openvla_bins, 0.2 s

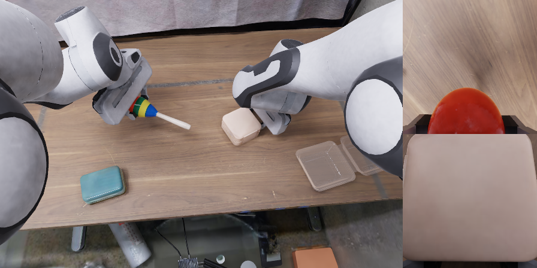R 177 -53 841, -16 56 81, -48 -76 43, 54. L -179 -79 733, 31 58 76, 38 -80 46, 56. Camera 736, 1 -49 -87

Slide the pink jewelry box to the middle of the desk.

103 141 120 128 133 139 180 111 123 130 127 109 94 160
